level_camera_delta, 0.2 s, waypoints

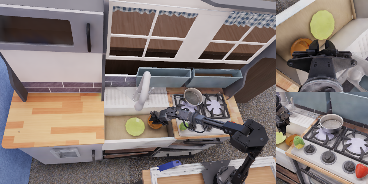R 219 810 312, -47 87 13, -79 -48 39, 17. Camera 814, 16 86 48, 98 -18 0

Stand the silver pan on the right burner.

R505479500497515498502
